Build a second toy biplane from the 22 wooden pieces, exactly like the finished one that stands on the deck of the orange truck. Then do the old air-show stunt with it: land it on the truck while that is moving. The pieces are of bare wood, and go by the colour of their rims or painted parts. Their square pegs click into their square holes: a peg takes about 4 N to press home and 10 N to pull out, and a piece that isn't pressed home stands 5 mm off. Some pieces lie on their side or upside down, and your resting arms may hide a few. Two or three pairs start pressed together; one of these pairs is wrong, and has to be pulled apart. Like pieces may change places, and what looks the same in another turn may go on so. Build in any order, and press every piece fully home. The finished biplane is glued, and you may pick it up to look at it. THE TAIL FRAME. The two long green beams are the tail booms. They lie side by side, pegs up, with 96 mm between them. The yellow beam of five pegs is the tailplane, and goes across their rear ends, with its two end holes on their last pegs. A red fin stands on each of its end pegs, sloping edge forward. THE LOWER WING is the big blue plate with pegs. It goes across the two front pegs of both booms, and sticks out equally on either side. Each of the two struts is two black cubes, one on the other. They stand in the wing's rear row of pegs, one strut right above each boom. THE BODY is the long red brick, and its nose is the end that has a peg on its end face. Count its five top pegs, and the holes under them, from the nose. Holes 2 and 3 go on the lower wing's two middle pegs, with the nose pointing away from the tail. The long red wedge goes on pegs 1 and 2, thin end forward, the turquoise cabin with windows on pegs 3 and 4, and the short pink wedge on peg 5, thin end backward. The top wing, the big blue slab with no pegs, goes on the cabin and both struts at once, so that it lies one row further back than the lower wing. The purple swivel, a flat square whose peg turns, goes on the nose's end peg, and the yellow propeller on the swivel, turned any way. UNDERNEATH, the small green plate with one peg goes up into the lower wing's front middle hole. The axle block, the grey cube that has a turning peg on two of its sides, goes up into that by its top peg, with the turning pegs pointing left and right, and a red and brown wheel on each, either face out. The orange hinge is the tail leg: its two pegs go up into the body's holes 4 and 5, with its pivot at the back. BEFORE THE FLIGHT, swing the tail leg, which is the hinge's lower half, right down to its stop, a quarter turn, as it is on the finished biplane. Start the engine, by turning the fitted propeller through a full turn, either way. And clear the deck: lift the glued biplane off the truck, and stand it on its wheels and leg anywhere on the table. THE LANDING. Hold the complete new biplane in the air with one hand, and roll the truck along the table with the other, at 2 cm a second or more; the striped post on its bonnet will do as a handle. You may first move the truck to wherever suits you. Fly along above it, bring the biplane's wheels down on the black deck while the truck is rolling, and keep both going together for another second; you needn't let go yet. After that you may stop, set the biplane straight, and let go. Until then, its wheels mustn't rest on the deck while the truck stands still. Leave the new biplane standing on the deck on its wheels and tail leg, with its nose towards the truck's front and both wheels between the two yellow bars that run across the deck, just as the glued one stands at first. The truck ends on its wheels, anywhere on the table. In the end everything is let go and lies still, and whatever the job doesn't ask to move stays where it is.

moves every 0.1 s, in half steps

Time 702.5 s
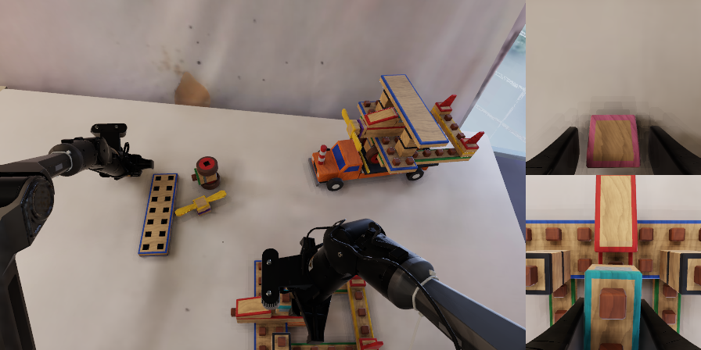C553 R511654300474596499500501600031 L411677394499586550600501501049

R493510507
R493510509
R493512509
R495516507
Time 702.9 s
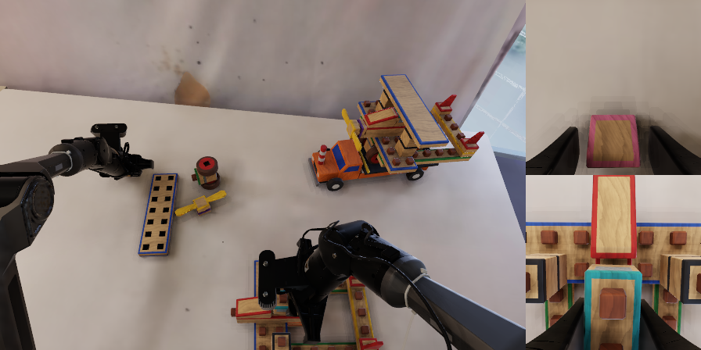C553 R510655300474597499500501600031 L411677394499586550600501501049

R497512505
R497506505
R497502505
R496500503
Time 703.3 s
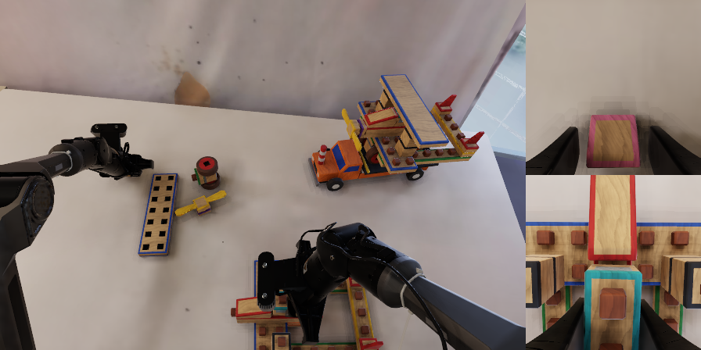C553 R509657300474597499500501600031 L411677394499586550600501501049

R498498502
hold
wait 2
R496500501500496500490 L500500500500500500460
R494502501 L500500498500500500460
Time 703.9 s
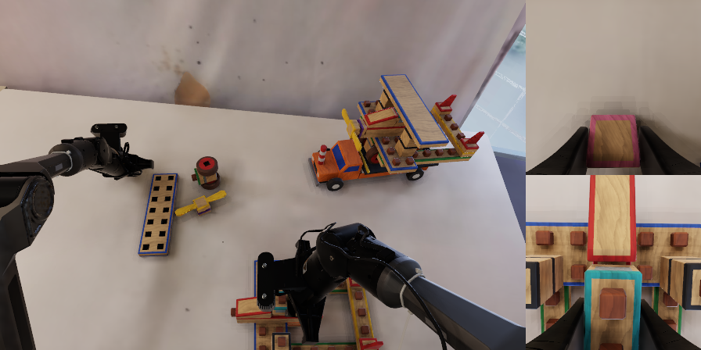C553 R509657300474597500499500600031 L411677394499586550600501501033

R496504501 L500500500500500500465
R496506501 L500500500500500500470
R496506503 L500486498500500500470
R496506501 L500474498500500500470
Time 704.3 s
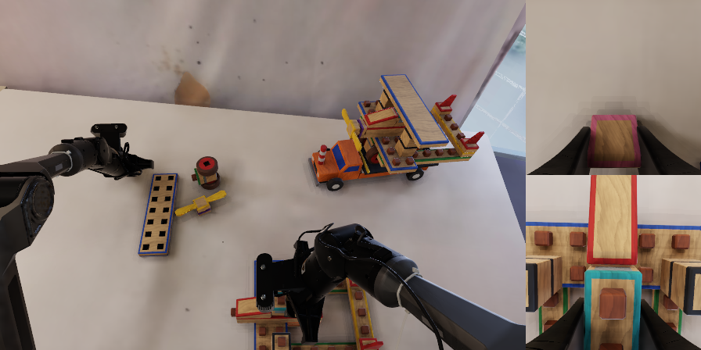C553 R509658301475597499498500600031 L411677394499586550600501501030

R498504500 L500474498
R500504498 L497472496
L498470498
L498470500
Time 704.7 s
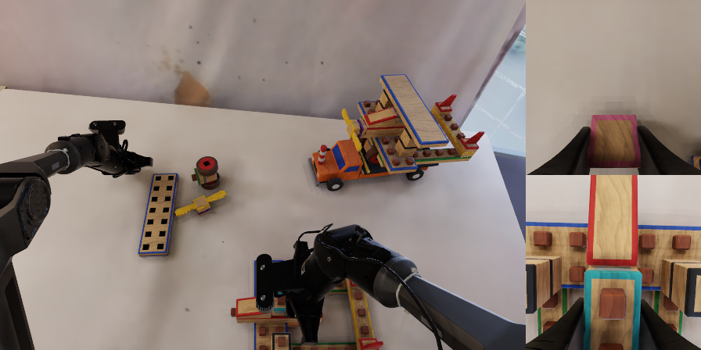C553 R509659301474597500498500600031 L411674394499587550600500501030

L498470500
R500502500 L498470502
L496470503
L496474503
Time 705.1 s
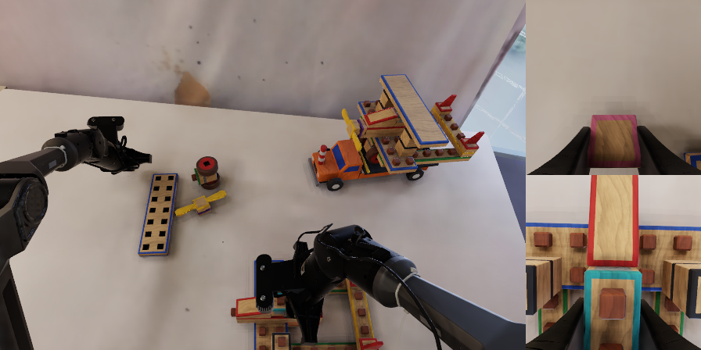C553 R509659300474597499498500600031 L412671394500587550600500501030

R500504500 L496480501
R500506500 L496486501
R500506500 L496488501
L496490501
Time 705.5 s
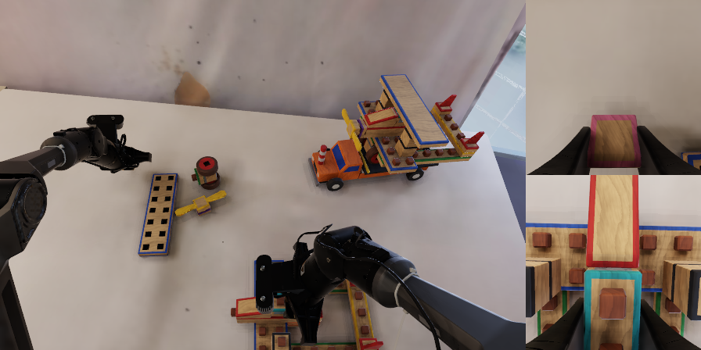C553 R509659301474597499498500600031 L412670394500586550600500501030

L496490501
L496492503
L496494503
L496496501
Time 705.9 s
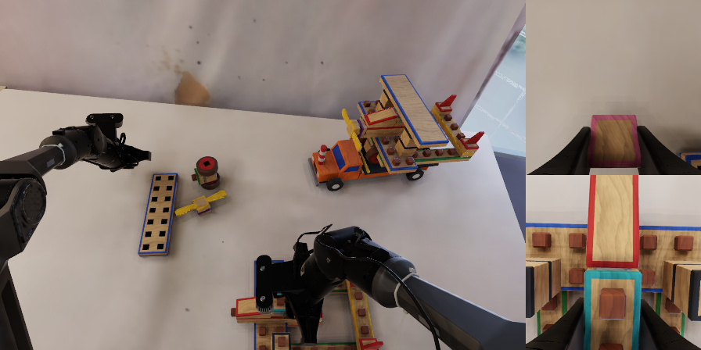C553 R509660301474597499498500600031 L412669394500586550600500501030

hold
hold
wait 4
R500504500
R500508500500498500490
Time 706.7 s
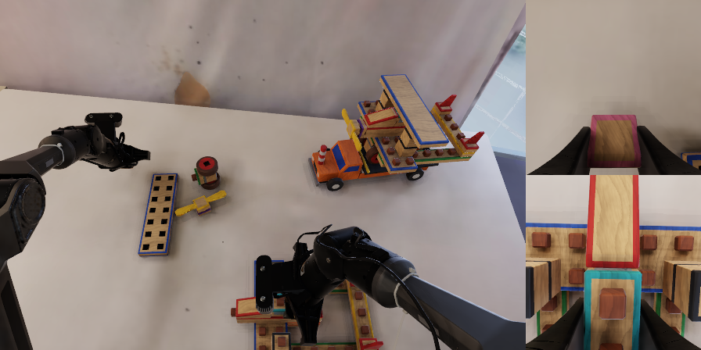C553 R509660301474597499498500600031 L411669394499586550600500501030

R503520495498498498490
R507530491495498497490
R514540484486500490490
R521552475477500483490
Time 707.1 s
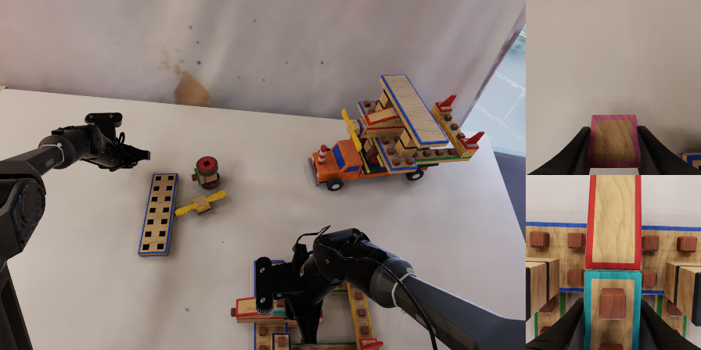C553 R509661301474597499498501600031 L411669394499586550600500501030

R523552475480500489490
R523546477484500498490
R521542475492500497490
R519542473497498496490
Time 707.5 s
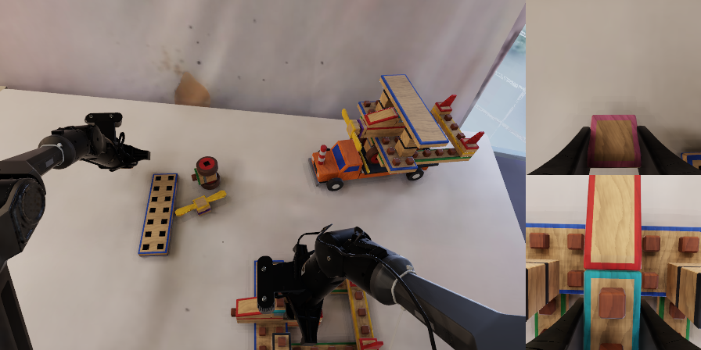C553 R509662300472596498498501600031 L411669394499586550600500501030

R521544473496498486490
R521546473491498479490
R521544475485498482490
R521542477484498488490
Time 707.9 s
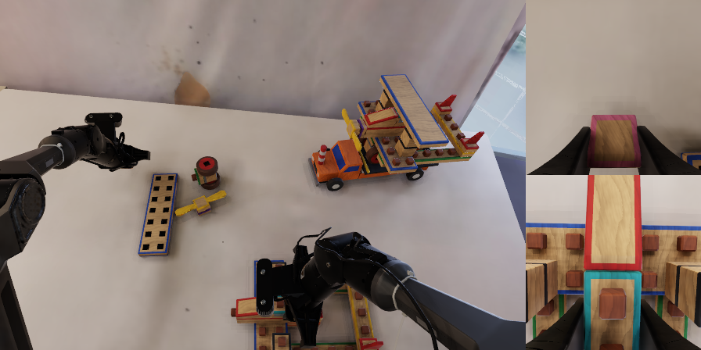C553 R509662300474596500499499600031 L411669394499586550600500501030

R512518486489498495490
R504498499498498500490
R500496502500498500490
R498496502500498500490
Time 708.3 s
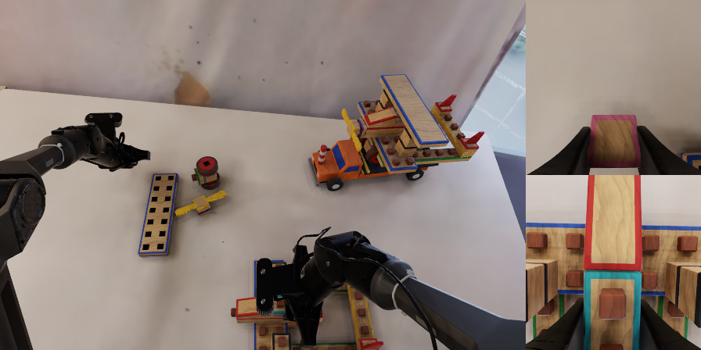C553 R509662300474596500498500600031 L411669394499586550600500501030

R500496502
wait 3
R500498502500498500519 L501484492
R500498502500500500519 L502466482504500499490
R506480501500500500516 L504442467506500501490
R510460503 L504424457510500501490
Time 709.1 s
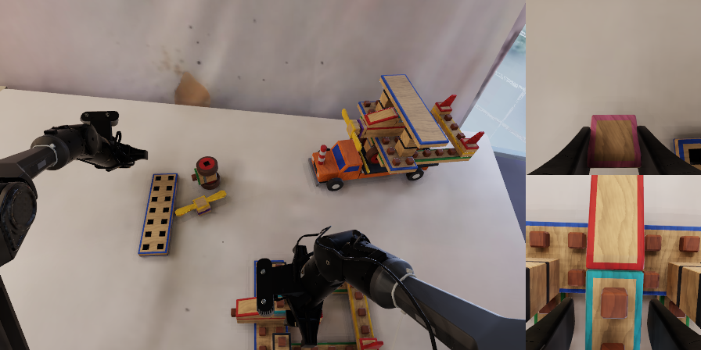C553 R509662300474597499497500600048 L412665391499586551600500501030

R523430505506504503500 L519412447512504500490
R532408510515508506500 L534406439512508500490
R540402509521512509500 L555424448510514501490
R542406508526514511500 L571442458508520501490
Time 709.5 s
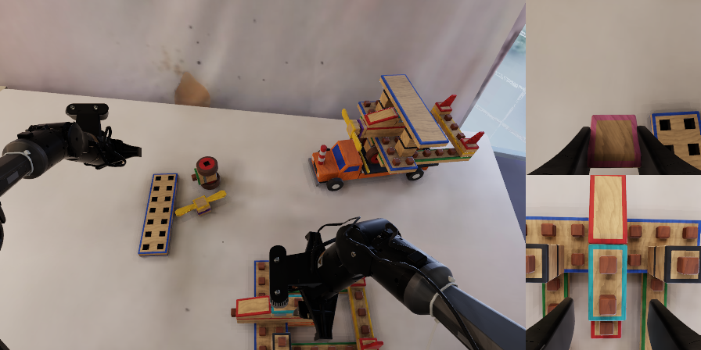C553 R513648301470595506500493600048 L416648381501582558600501498030

R541414506526516513500 L578460467506524501490
R542424500526516511500 L582470469504526501490
R546430496526518511500 L587472470504526499490
R546434494524516511500 L589474470502526498490
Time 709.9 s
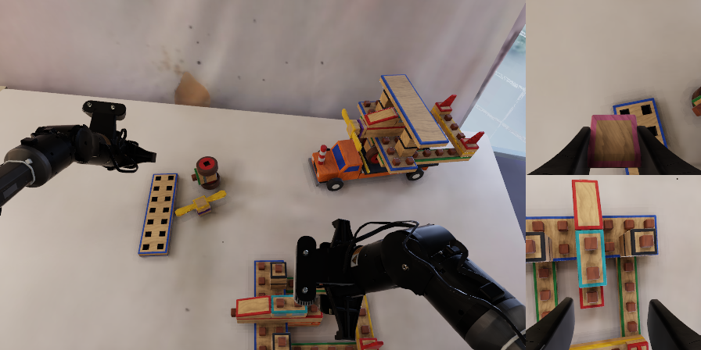C553 R519635302464591522508480598048 L428642376508580559599503483030

R548438493526518511500 L591476469502526498490
R549440491525520509500 L590478467502526500490
R547444490525520509500 L588480466502526500490
R552450497521522507500 L588482464502528500490
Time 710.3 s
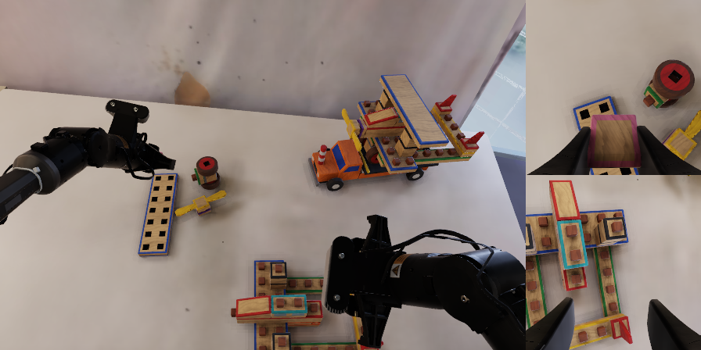C553 R527625301463585538518467593048 L441638371516579559595504470030

R559460504519526505500 L588482462502530500490
R561466506517528506500 L588482462502528498490
R558480514510528503500 L587484458502528498490
R553492521504528501500 L587484456502528498490
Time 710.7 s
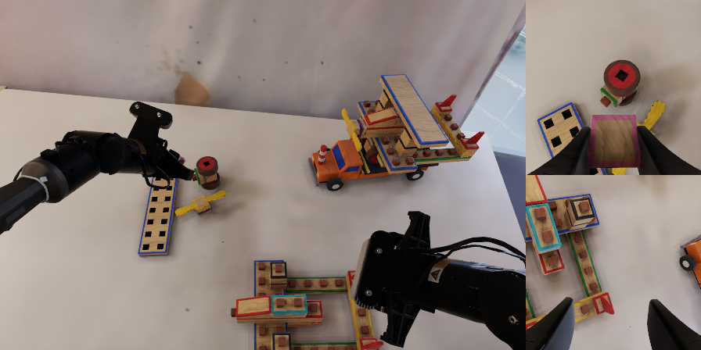C553 R535620302467581548530461587048 L452636366524578557590504457030

R550500525500526502500 L585484454502530500490
R546504526498522500500 L584484452502530500490
R542506527498520500500 L584484448502530498490
R536502523498518500500 L582486448502528498490
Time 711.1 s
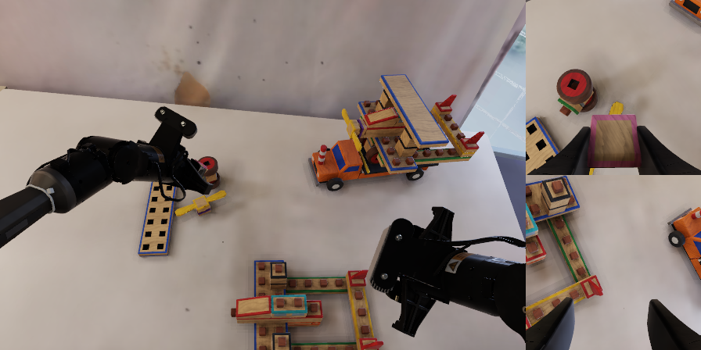C553 R543620306473581552541461582048 L466633358534577554581506441030

R525500517500514500500 L579486445502530498490
R514498510500508502500 L579486441502530498490
R507498507 L577484441502530498490
R505496505 L574484437502530498490
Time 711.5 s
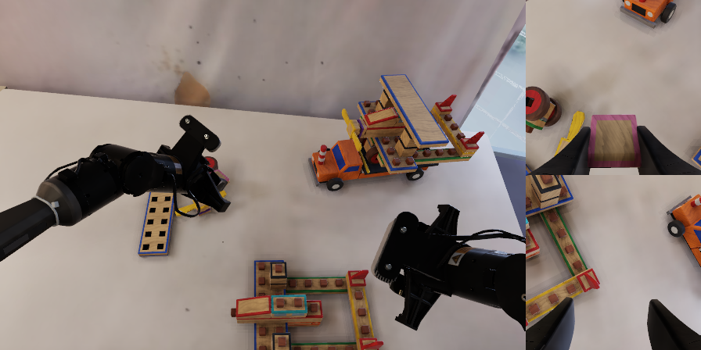C553 R545621307475582551544463582048 L476631351541577550571507430030

R501496504 L572486436500530498490
R501496504 L570486434500530498490
R501496504 L569488432500530498490
R501496504 L569486428502530498490
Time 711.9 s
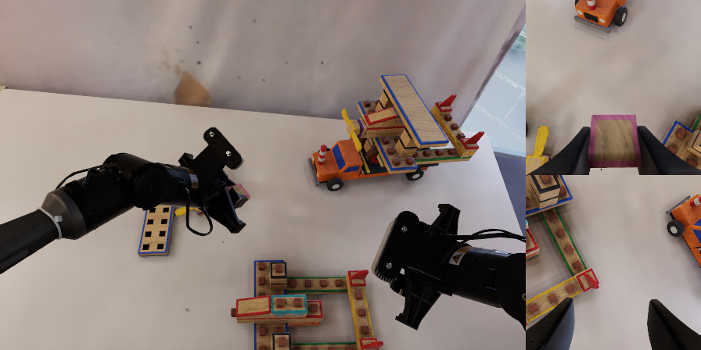C553 R545621307475582551544463582048 L487629341548576543559508420030

L567484428502530498490
L565486427502532498490
L562488423500532498490
L560486423500532498490
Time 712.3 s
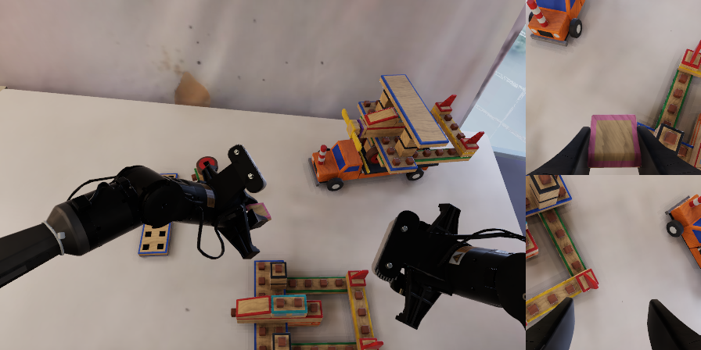C553 R546621308475582551544463581048 L496627330555576535544509411030

L558488421500530498490
L558488419502532498490
L556486422501532496490
L556492420500532498490
